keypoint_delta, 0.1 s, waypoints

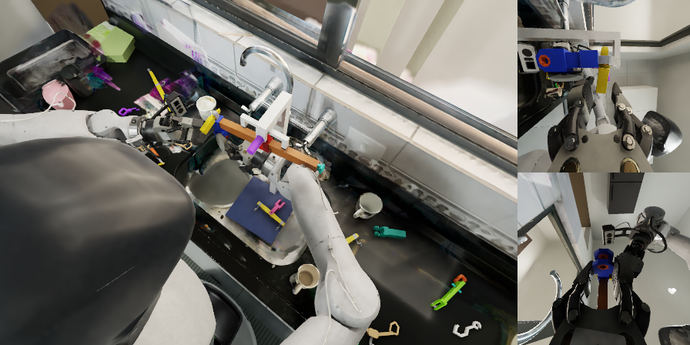R -100 662 457, -84 -12 54, -54 0 -84, 35. L -144 597 426, 99 -14 -5, -14 -99 7, 29. Camera 931, 0 89 45, 100 0 0

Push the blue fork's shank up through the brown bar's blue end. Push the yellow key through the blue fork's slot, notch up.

R499501499497498493507499511 L499499498500496504502505503
